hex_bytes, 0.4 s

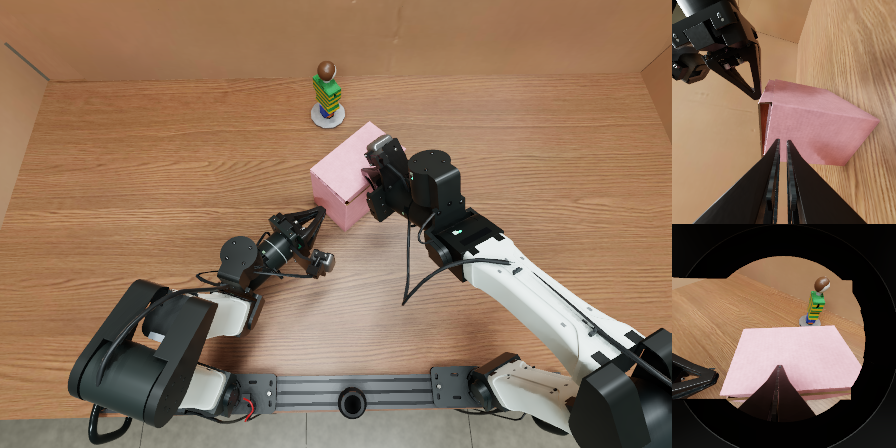R 55 602 322, -55 49 68, 78 0 63, 0. L -33 650 263, 71 8 70, 8 98 -19, 9. Camera 784, 0 94 35, 100 0 0

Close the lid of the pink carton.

78C8078237FE7F87FAFFF7FC8087D97FC80180BE3E
